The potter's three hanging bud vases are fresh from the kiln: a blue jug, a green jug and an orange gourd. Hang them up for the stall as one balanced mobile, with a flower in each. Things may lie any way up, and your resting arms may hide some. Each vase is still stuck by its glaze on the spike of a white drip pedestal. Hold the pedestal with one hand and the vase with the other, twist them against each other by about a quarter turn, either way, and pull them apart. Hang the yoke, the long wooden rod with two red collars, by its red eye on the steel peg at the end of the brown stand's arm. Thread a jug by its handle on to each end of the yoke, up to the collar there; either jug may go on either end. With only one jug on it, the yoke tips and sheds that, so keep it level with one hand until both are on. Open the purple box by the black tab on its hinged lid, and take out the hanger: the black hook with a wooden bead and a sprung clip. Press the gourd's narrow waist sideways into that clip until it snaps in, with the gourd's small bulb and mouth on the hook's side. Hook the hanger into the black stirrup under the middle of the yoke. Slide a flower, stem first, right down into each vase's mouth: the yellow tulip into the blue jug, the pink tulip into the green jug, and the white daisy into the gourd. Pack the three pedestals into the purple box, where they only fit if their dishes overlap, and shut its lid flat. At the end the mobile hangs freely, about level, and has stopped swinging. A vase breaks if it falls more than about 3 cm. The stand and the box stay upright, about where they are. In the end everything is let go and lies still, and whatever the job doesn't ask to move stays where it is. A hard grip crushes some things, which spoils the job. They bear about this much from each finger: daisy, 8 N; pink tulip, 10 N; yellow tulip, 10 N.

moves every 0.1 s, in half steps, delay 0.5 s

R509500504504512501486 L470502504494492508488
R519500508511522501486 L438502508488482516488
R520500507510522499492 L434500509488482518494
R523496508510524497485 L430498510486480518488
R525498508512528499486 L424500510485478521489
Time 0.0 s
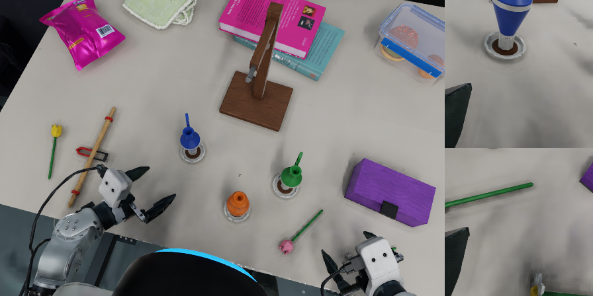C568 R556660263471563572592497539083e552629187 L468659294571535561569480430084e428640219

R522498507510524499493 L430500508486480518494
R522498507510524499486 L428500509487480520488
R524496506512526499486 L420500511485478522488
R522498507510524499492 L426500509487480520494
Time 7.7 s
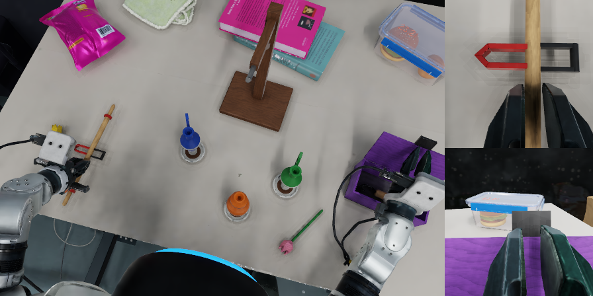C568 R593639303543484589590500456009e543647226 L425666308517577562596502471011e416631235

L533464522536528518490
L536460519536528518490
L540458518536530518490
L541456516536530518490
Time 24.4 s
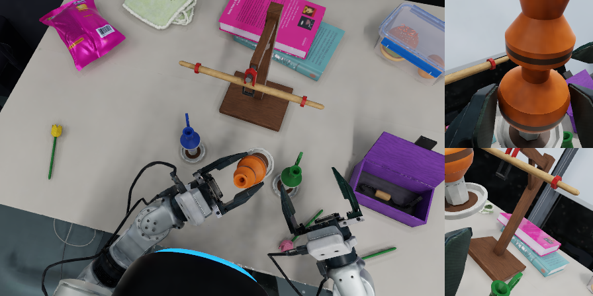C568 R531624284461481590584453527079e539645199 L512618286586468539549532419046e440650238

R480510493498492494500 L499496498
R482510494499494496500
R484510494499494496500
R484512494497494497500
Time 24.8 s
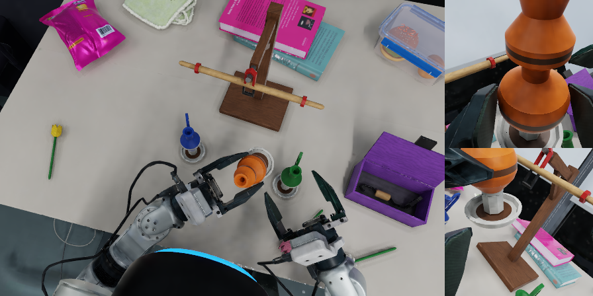C568 R524626282452483586578447533079e539645198 L512618286586468539549532419046e440650238

R484512494497494497500
R491510496
R495506497
R499506498
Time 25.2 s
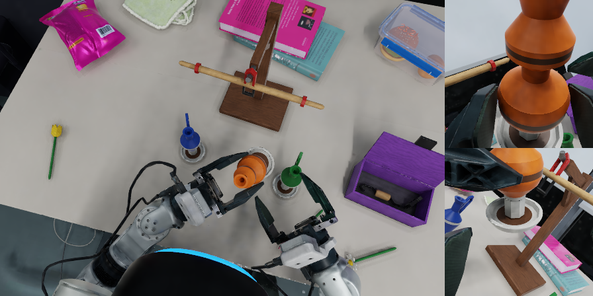C568 R520626281448485584575445536079e539645198 L512618286586467539549532419046e440650239

R500506500
R502506499
R502506499
R502504499
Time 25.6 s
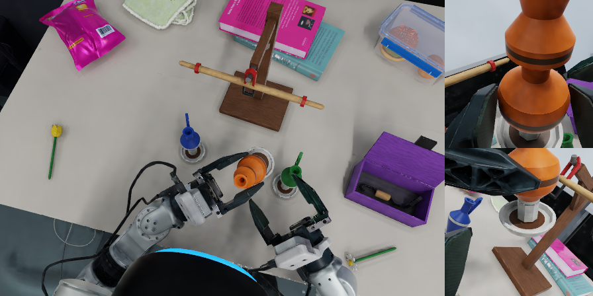C568 R518627281445486582573444539079e539645198 L512618286586467539549532419046e440650239

hold
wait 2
R492502523
R484502541496502499500
R485502537
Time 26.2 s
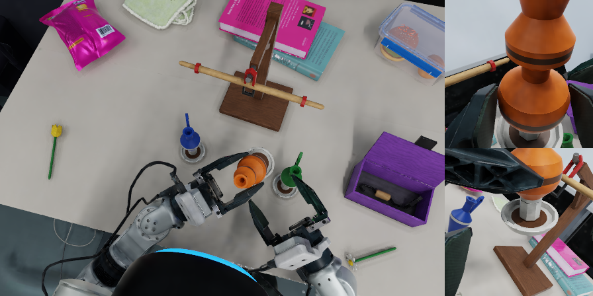C568 R518628280445486582573444539079e539645198 L512618286586467539549532419046e440650239

R485502531
R483496529
R481494530
R489500520
R490500517
R490496517
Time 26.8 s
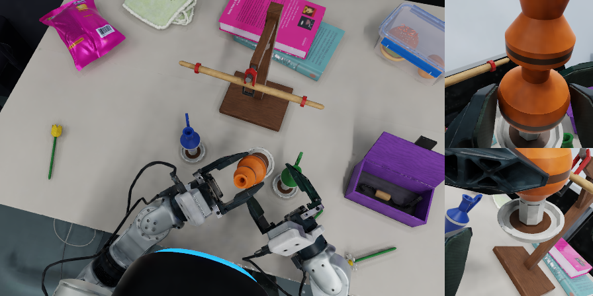C568 R516628286445489583572444540079e539647203 L512618286586467539549532419046e440650239

R488496518
R490496515
R490496515
R491494513
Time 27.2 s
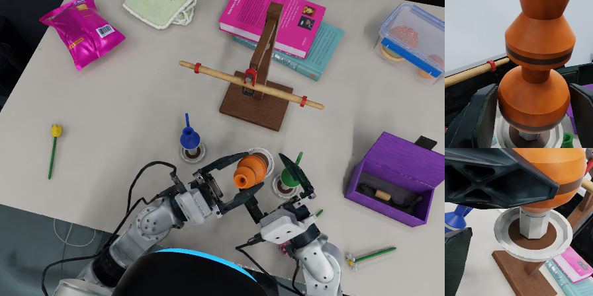C568 R513628290445489583572444541079e538648207 L512618286586467539549532419046e440650239

R492494510
R494496508501500502460
R495496505501500502460
R497494503501500502474
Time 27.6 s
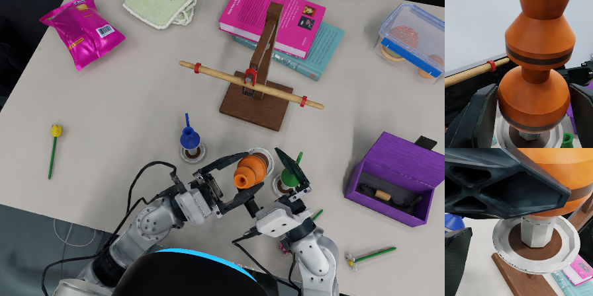C568 R512628292445490583572444541079e538649210 L512618286586467539549532419046e440650239

R494496502500498500484
R494496502502498499484
R494496502502498499484
R494496500
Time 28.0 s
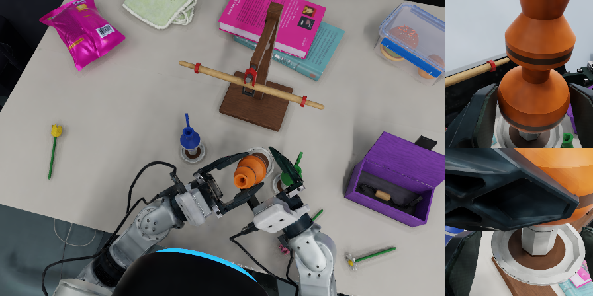C568 R511628294446489583573444540061e538649211 L512618286586467539549532419046e440650239

R496496499
R498496499
R498496499
hold
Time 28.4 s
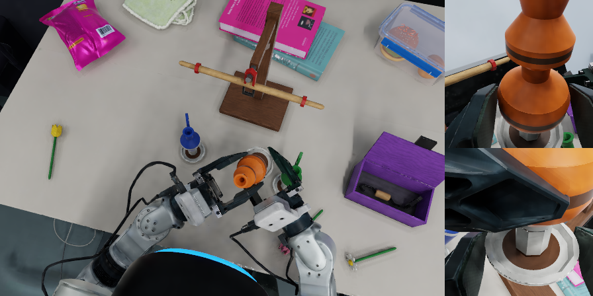C568 R511628294446489584573445540056e538649212 L512618286586467539549532419046e440650239

hold
R498500499496486493490 L502500499506512507490
R495502497492474484490 L501502498510524516490
R495504495487466481490 L501504498510534522490
R494508493482464480490 L501508498508536523490
R496508493482464480490 L501506498508534521490
R498506492482464480490 L499506498508534521490
R498504492485464481490 L499504498508534521490
R500502494485464481490 L498504501508534521490
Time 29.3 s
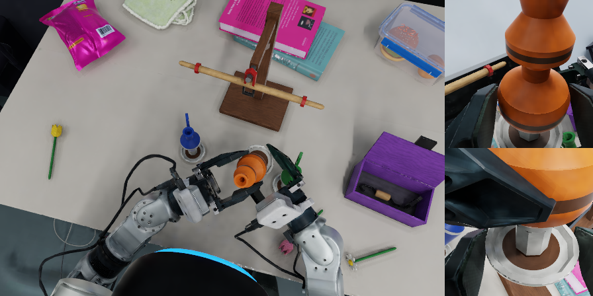C568 R511627294439494579566441547056e542648215 L512617286591470530541540418046e438649243

R500502494485464481490 L496502501508534521490
R503500495485466481490 L495502503509532520490
R505502497485466481490 L495500505509530520490
R508502498485468481490 L495498505509530520490
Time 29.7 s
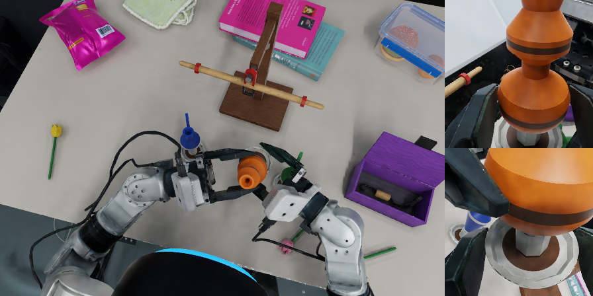C568 R510628293423512563544439565056e550644222 L513618285598482507516551415046e435645253

R509504504489478488490 L493494504504520514490
R510504508493490496490 L491488504500508506490
R511506512499504504490 L492484502495496497490
R515502517503516510490e510498485 L493476504496490491490
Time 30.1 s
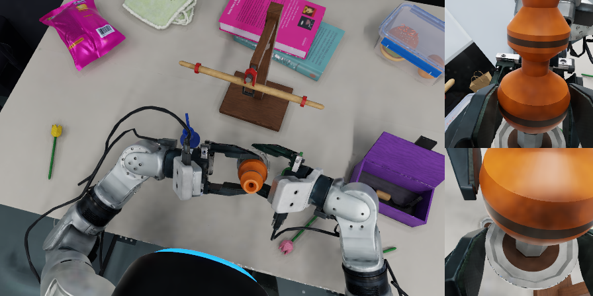C568 R509629292414529541518441579056e555638231 L513619283599497484488558419046e435640262

R518500520505522511490e510502477 L493474504496486485490
R517496516507522511490 L494478508496482486490
R509488512506514509490 L496484516496484491490
R511488512505510505490 L496488516499490496490
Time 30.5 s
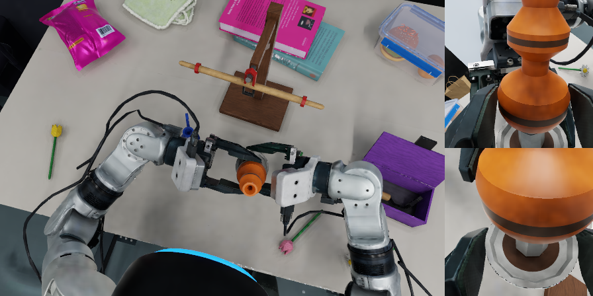C568 R508630291411537525500445583056e557635237 L512619282596507472473558423046e436636267

R514488515505508503490 L494492518499492498490
R514488513503508503490 L496492518499492498490
R516488512503508503490 L496492518499492498490
R516488512503508503490 L497496513
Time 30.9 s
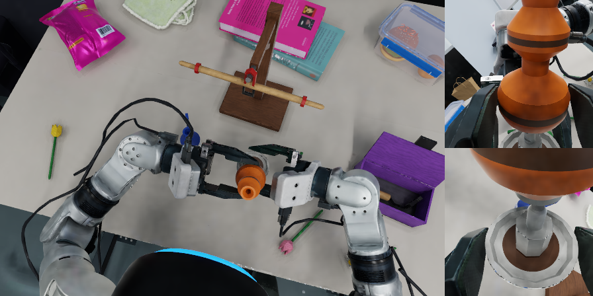C568 R509633291411533532509444583056e558635234 L512617280597501476480557421046e435637265

R513492511502506501490 L498498509
R508496506 L498498507
R503496503 L499500504
R502496501
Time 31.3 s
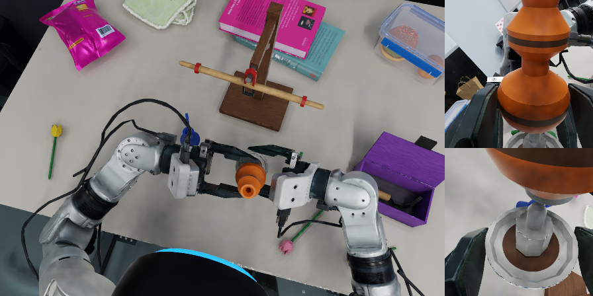C568 R508632292411532533510444582056e557636233 L512616281598500478482557420046e434638264

hold
hold
hold
hold
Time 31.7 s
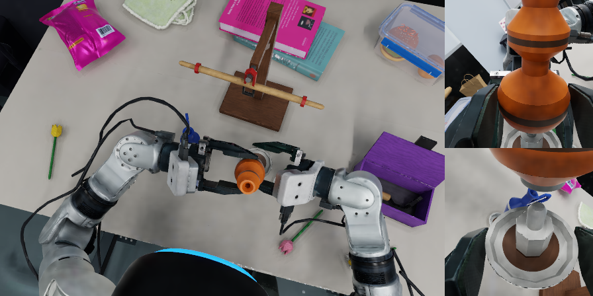C568 R510631293412531536513443581056e557636233 L511616282598499480484557420046e434637264

R513502488498502501490 L481494505
R529504476494502502490 L464490512
R513522455487506505490 L463464510
R488536445481508507490 L475438507
R481530458485508506490 L488446501
R474532463483508505490 L493472498
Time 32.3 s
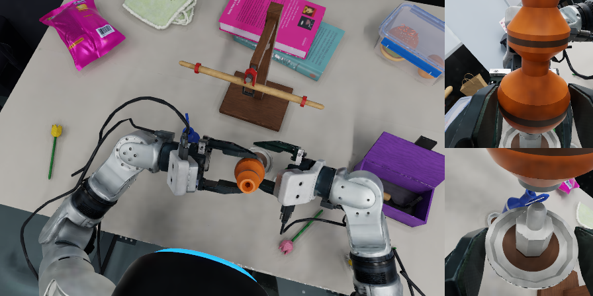C568 R511631293412531537514443581056e558636232 L511616283598500480484557420046e434637264

R467546461479510506490 L498494499
R463552460477510506490
R461558469475512509490
R459566478471514510490
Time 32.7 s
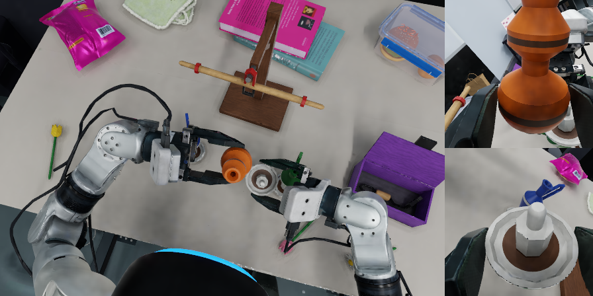C568 R512635286413531538519450585056e559637224 L506609285598500480484558420046e431634266

R469552483477510506490
R470556497475510507490
R467566509469512508490
R473558507473510507490
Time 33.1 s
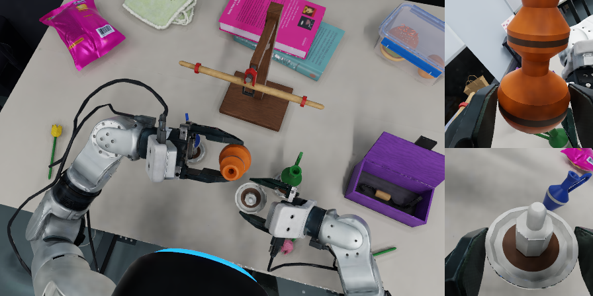C568 R508642280414533540527462589056e557640217 L506607285598499480484557419046e431633266

R478554512476510504490
R480552518479508506490
R478552520479508506490
R485550514483506505490
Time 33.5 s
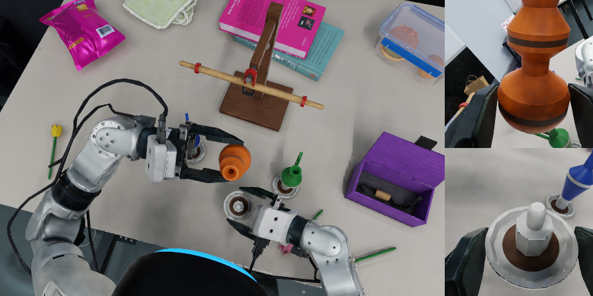C568 R503651279416534542535477591056e553642215 L506607284598499480484557420046e431632266

R487542507486504504490
R487534505490502503490
R486526502494500502490
R487516497
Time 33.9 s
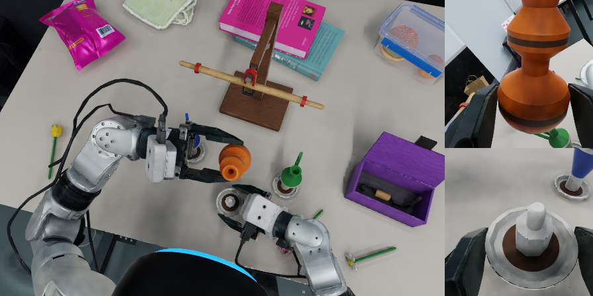C568 R500660283417536543543491590056e549645218 L506607284598499480484557420046e431632266

R486514495
R486514495
R488518495
R488518493
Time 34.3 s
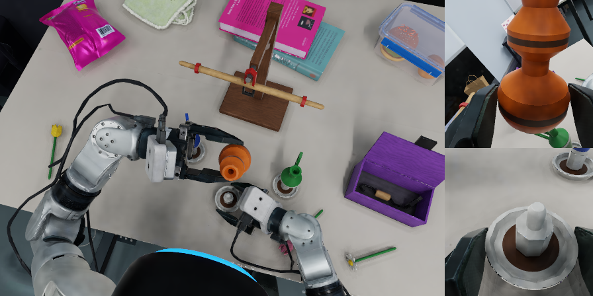C568 R499667286418538544547498589056e546646220 L506607284598499480484557420046e431632266

R488514493499496502490
R486510493
R486504493499496502516
R486502493501496502516
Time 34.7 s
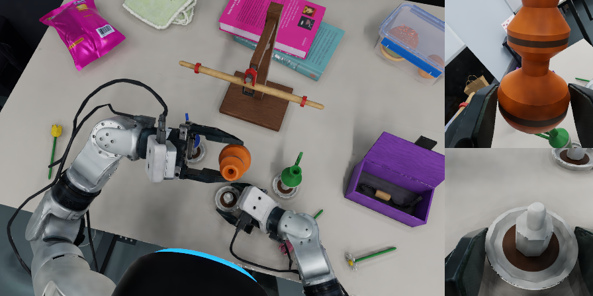C568 R499670287419539544547499588056e546647221 L506607284598499480484557420046e431632266

R485500491500496500512
R485502491
R485502491
R490502492
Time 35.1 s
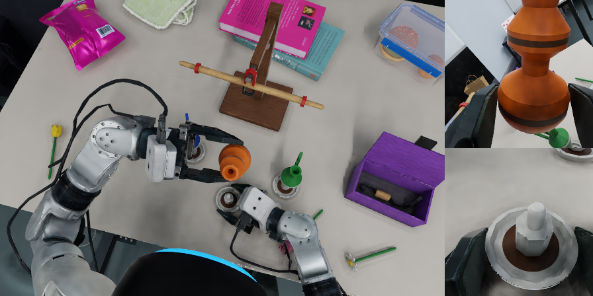C568 R499672287419539544547500588057e545647221 L506607284598499480484557420046e431632266

R495500495
R497500497
hold
hold
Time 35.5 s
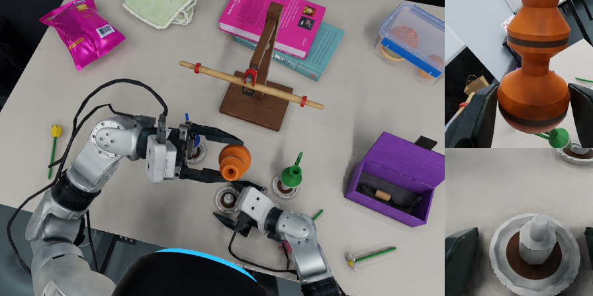C568 R498672287418539543547500589071e545647221 L506607284598499480484557420046e431632266

hold
hold
R511472493
R523442484499500498500
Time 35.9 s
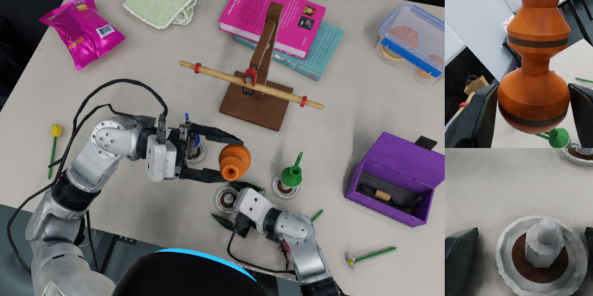C568 R498672286418539542546500589071e545647221 L506607284598499480484557420046e431632266

R537432469497498490490
R545440459493498483490
R550460447491498475495
R556474444491496473500
R545486457492498477500
R548488461493498475487
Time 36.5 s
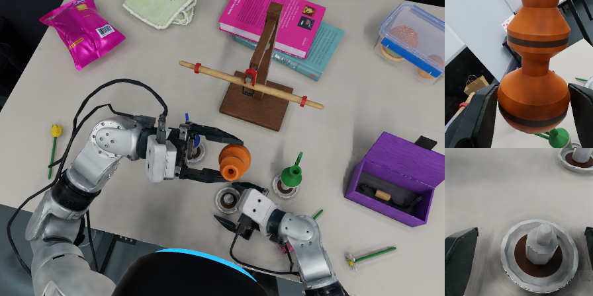C568 R500666284419540542546499589069e547646219 L506607284598499480484557420046e431632266

R557490456490498471487
R552494463493498475492
R556492471493498473500
R569492472491496467500
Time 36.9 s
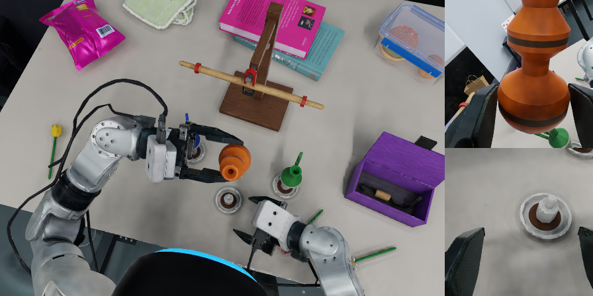C568 R509660275425554538543497590062e555640214 L506607284598499480484557420046e431632266

R559494480493498473500
R561492490493498473487
R575492493489498468487
R564494498493500473493
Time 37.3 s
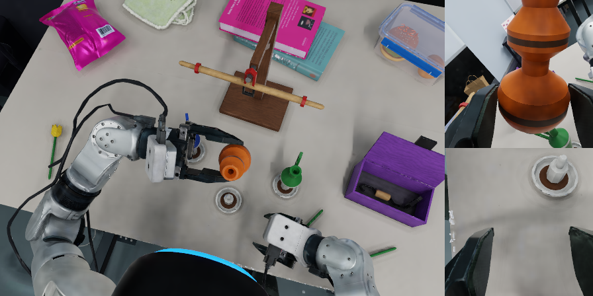C568 R517659268433567533540495591048e561634210 L506607284598499480484557420046e431632266

R567494509493502475500
R577494519494500470500
R575494519494500470500
R575496524492500471489
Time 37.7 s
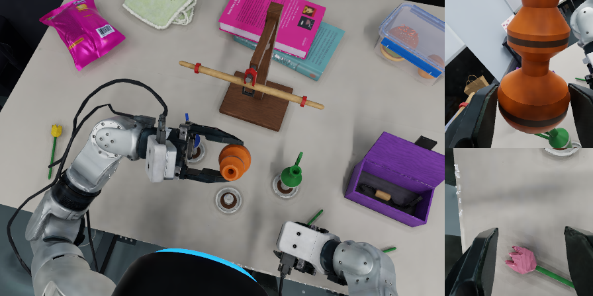C568 R526658263445579526535494593039e565627209 L506607284598499480484557420046e431632266

R578494531492500471489
R581496532492502471494e513454532
R581498534492502471500e509458535
R582496538490502471500
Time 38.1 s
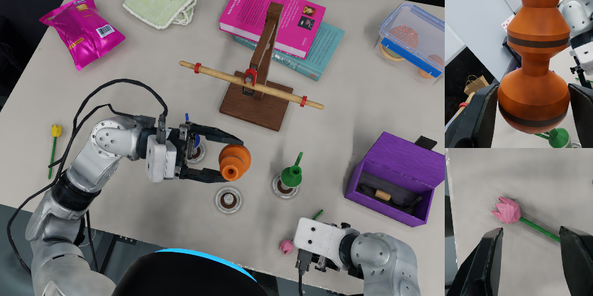C568 R537657264458588521532493595036e569620211 L506607284598499480484557420046e431632266

R583496542490500471500
R588498545492502469500
R587498547492502471500
R584494546493502473500e494482549
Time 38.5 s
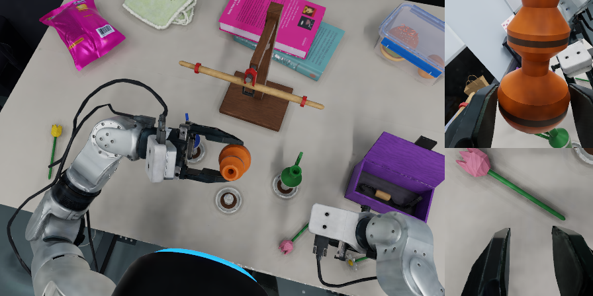C568 R548657269472595516528492596025e571614217 L506607284598499480484557420046e431632266

R566492532494504479500e497476534
R558494524495504483500
R552494524496506486500
R549488529500504485500
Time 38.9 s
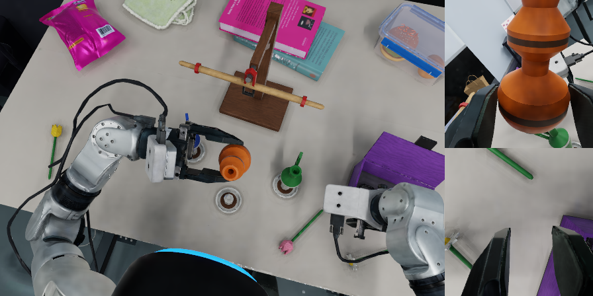C568 R559656277487599510523493597025e572611225 L506607284598499480484557420046e431632266

R545488523501504487500
R541486520501504489500e496478518
R534486520502506491500e496476518
R529488515502506493500
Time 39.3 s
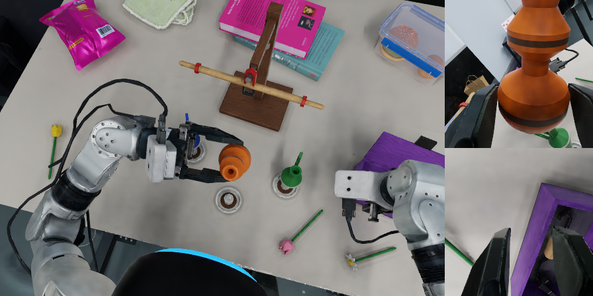C568 R568657282498600505521495598025e571609232 L506607284598499480484557420046e431632266

R528492511503506495500
R525486518505504495500
R526482520505504495500
R523482517505504495500
